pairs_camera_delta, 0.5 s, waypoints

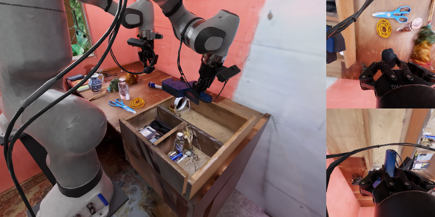R 167 -62 743, -15 73 67, -73 38 -57, 34. L -88 -244 961, -1 83 56, -78 -36 51, 44. Camera 538, 1 -82 -57

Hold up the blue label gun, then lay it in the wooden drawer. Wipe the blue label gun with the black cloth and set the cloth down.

R: position x=+79 y=+72 z=-86 rotation rx=+0.0 ry=+1.9 rz=+1.6 grip=-34 | L: position x=+23 y=+101 z=+69 rotation rx=+0.0 ry=-0.9 rz=-0.6 grip=-39
